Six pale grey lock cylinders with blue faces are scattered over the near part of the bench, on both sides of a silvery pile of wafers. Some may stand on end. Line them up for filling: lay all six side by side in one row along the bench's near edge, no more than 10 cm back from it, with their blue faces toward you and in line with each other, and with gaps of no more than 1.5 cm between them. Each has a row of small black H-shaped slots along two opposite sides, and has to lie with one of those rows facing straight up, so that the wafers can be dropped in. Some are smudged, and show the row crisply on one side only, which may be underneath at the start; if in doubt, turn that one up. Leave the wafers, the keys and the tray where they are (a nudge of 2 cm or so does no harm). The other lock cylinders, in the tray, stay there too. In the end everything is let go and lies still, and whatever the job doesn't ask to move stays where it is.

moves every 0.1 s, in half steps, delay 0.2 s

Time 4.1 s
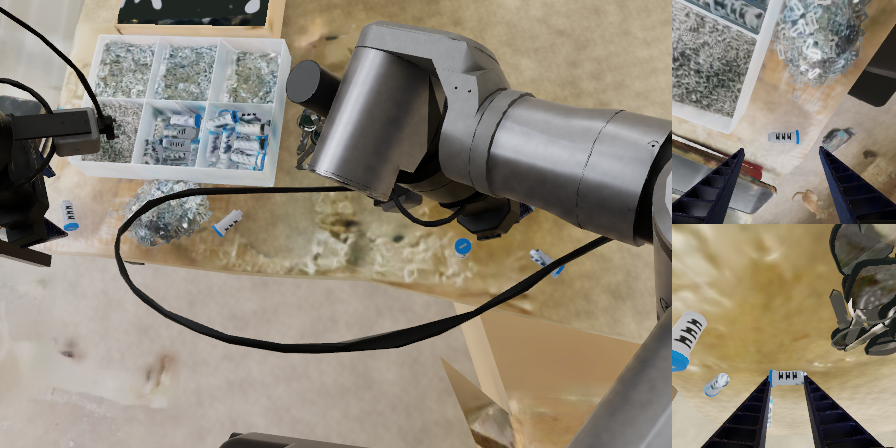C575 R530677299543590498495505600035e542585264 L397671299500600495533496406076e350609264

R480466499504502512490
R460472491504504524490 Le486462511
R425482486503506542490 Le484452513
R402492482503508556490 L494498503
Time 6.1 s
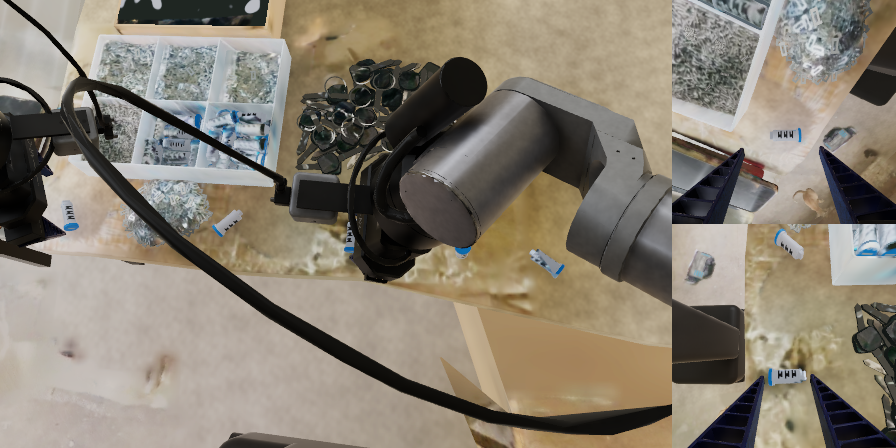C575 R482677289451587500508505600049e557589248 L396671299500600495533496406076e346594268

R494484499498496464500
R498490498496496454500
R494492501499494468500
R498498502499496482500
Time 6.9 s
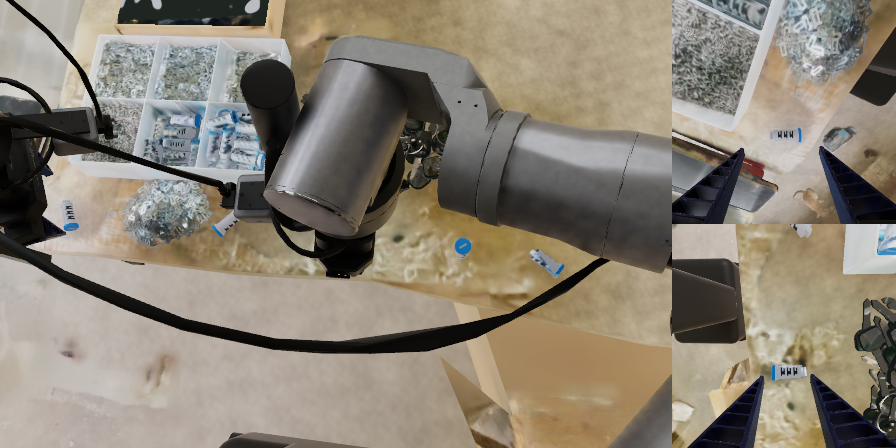C575 R482674289483598497508505600049e544587262 L396671299500600495533496406076e346592269

hold
R502510502500498490500
R501518504499496480500
R498516500498498488500
R500510502
R502508500500500500473
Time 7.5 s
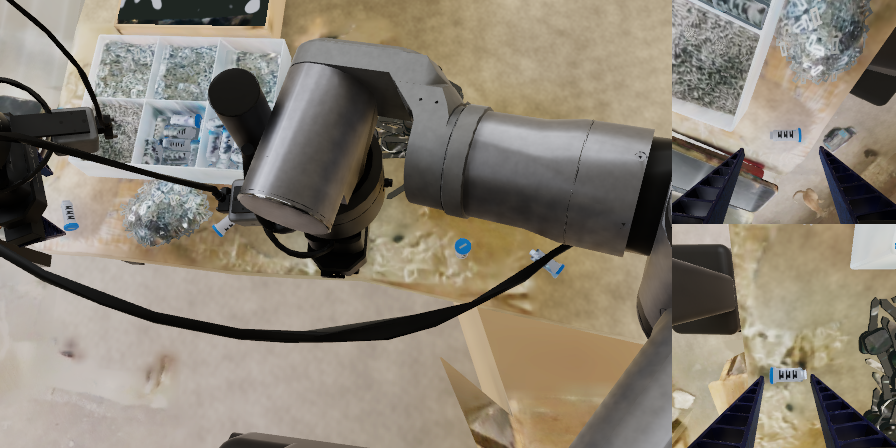C575 R482677289492600496507505600049e541588265 L396671299500600495533496406076e346592269

R500504500500500500473
R500502498500500500485
R498502498500500500489
R498494498500500502489
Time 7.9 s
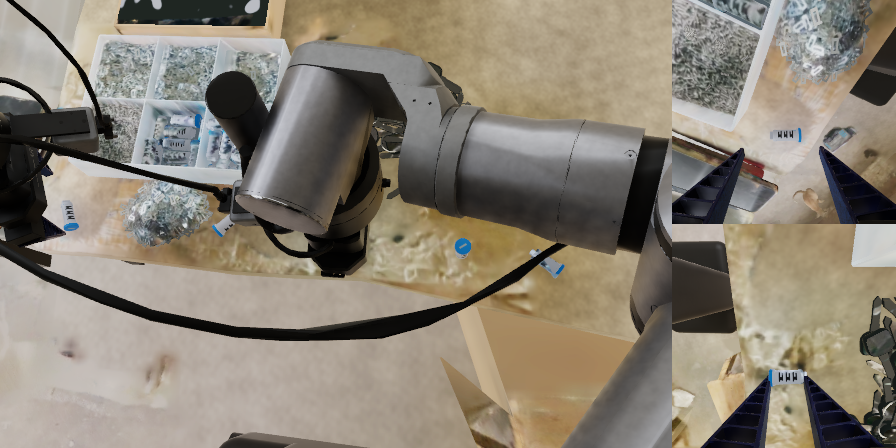C575 R482678289492600496507505600035e540588265 L396671299500600495533496406076e346592269

R498486498500500502489
R498474500502500512490
R496464503503500520490
R482468501503502528490
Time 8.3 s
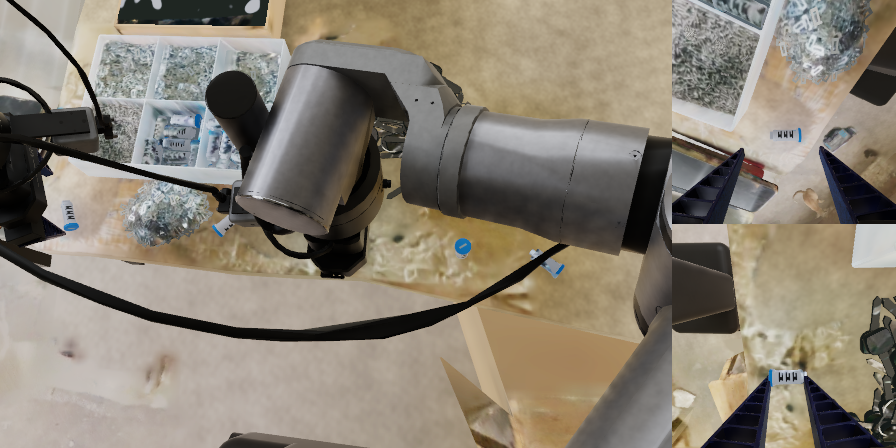C575 R482675289488599497507504600035e543587263 L396671299500600495533496406076e346592269

R463472498502502536490
R445482497503502540490
R429492498503504540490
R428502496502502538490
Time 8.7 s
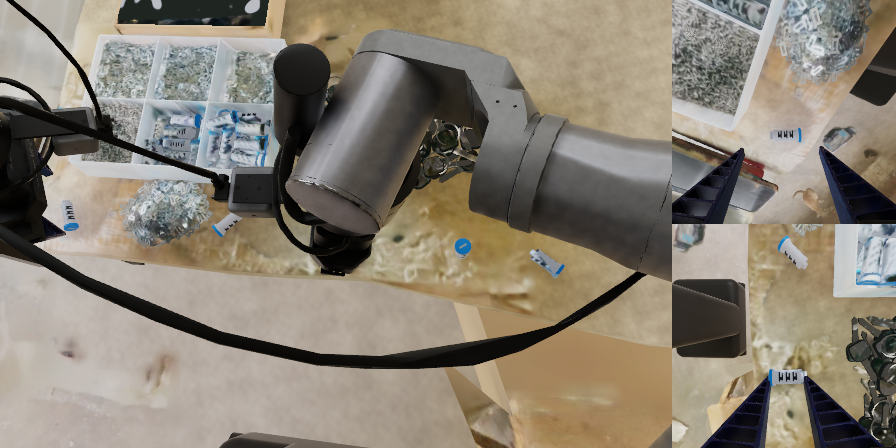C575 R475670289464593499507504600035e550587257 L396671299500600495533496406076e346592269

R439508498502502538490e513552469
R463518498501504532490e512550465
R484524499500504524490
R496518501500502512490
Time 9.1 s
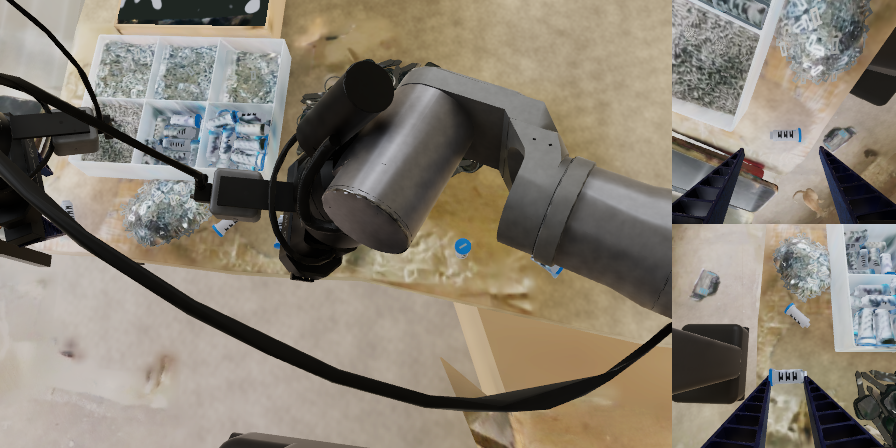C575 R462671289441580501507504600035e553594252 L396671299500600495533496406076e346592269

R501514504
R499504504
hold
hold
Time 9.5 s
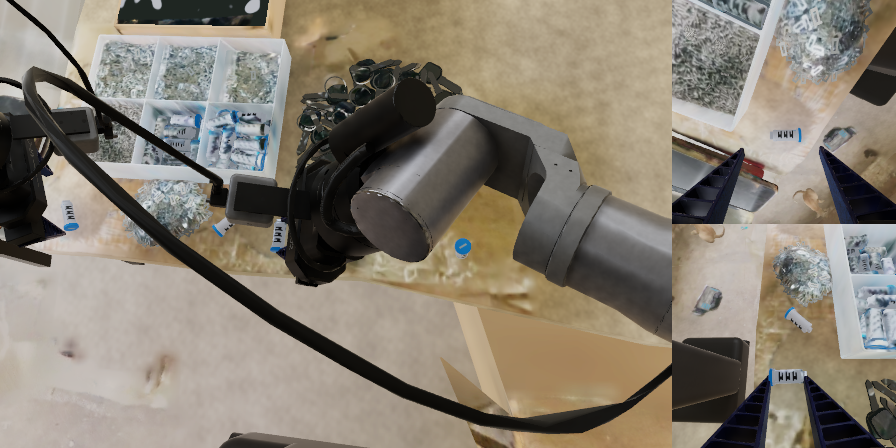C575 R462674289436577502508504600035e554598249 L396671299500600495533496406076e346592269

hold
R502508500 L499508496499502504474
R504516497 L497516492496502511474
R501516496 L499524492496502511486
